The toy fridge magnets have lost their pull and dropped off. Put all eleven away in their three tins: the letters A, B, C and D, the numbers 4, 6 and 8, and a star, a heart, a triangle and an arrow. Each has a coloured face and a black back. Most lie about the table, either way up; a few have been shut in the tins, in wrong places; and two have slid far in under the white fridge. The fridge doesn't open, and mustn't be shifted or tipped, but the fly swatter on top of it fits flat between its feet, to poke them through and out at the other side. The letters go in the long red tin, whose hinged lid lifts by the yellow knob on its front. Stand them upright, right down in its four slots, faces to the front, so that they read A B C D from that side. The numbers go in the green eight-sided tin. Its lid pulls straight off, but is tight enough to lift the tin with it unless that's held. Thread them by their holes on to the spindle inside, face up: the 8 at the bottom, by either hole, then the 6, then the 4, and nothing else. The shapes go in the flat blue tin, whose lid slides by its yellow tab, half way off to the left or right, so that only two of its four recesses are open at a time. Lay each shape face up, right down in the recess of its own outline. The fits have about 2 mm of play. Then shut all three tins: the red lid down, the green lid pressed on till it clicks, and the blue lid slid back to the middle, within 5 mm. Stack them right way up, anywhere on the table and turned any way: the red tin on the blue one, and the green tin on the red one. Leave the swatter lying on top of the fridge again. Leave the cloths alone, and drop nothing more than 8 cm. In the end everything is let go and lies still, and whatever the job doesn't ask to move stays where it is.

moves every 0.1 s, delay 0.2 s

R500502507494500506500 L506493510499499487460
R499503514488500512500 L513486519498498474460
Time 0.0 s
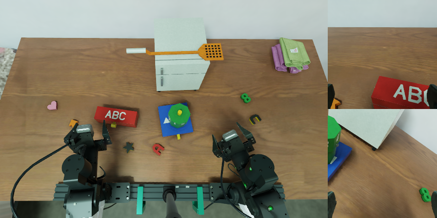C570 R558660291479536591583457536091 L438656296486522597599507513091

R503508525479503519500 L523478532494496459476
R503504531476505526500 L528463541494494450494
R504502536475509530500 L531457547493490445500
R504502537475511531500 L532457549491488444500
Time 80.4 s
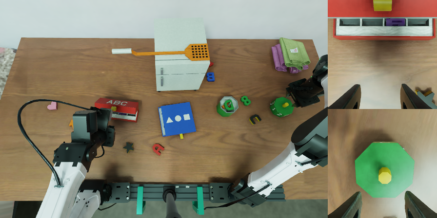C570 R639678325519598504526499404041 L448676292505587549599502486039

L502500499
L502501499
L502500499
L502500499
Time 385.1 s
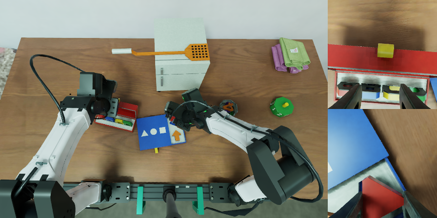C570 R515693310456587522537495593036 L451670318508592538598500481037

R501502499
hold
hold
hold
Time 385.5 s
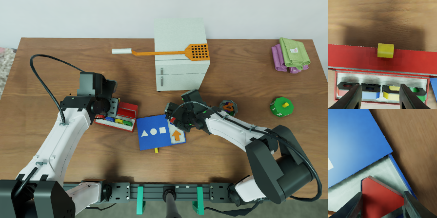C570 R515694310456587522537495593036 L451670318508592538598500481037

hold
R499500499
hold
R499501499
R500502500499500500500
R500504500
R500504500
R500502500
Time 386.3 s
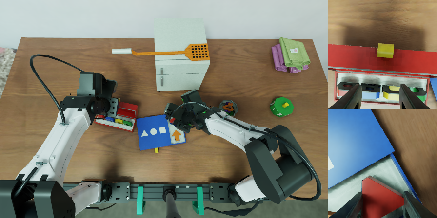C570 R515696309457588521537496593036 L451670318508592538598500481037

hold
hold
R501500499499500500500
R502500498
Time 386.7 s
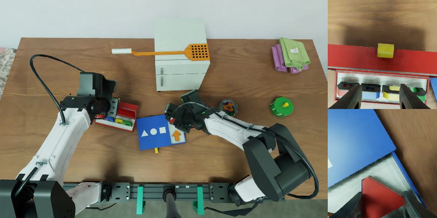C570 R515696309457588521537496593036 L451670318508592538598500481037

R503500497497500499500
R504501495496500498500
R504500495497500499500
R503498498
R503498498
R503498498
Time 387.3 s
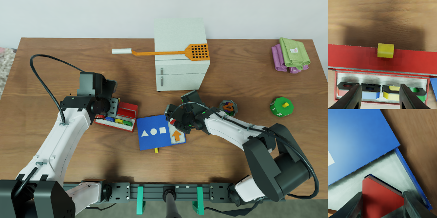C570 R516697308458588519537497593036 L451670318508592538598500481037

R503499498498500499500
R503500497
R503501497
R502501500
R502501500
R503501499
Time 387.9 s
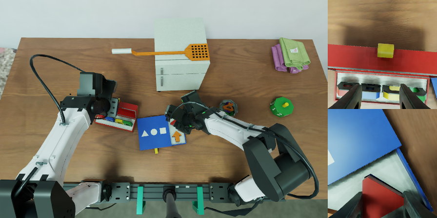C570 R516697307458589518537498593036 L451670318508592538598500481037

R503501498
R503501498
R502501499
hold
R501500499499500500515
R500500499499499500515
R500500500499499500509
hold
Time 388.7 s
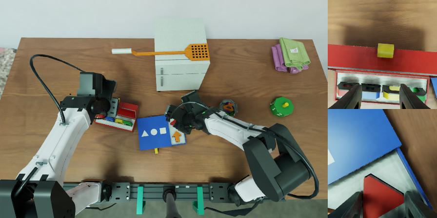C570 R517697307458589517537499593050 L451670318508592538598500481037

hold
hold
R499500502
R499500503
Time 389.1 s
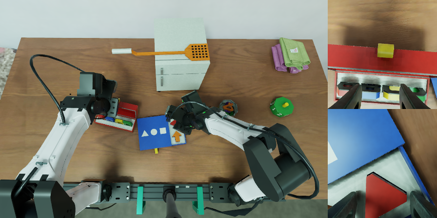C570 R517697306458589517536500593050 L451670318508592538598500481037

R499500502
hold
hold
hold
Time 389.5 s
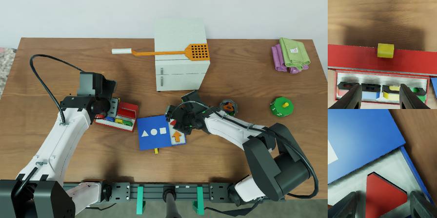C570 R517697306458589516536500593050 L451670318508592538598500481037

R499490503 L503501507500502500500
R498479504502501500500 L505502514500504500500
R497464506503501501500 L507505521500505500500
R496451508505502502500 L508507523500507500500
R490446504502511502489 L507513515499505500500
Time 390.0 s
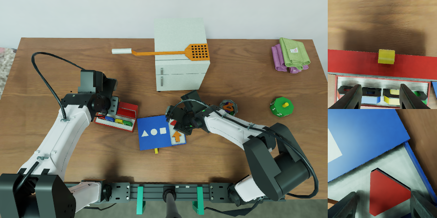C570 R518696305461591512536503593050 L451671322508592538598500480037

R486449500498520501489 L507517508499504499500
R477462484491536497495 L506515504499503499500
R471472472487548493500 L506513502499503499500
R467475467489556491500 L506511498499502499500
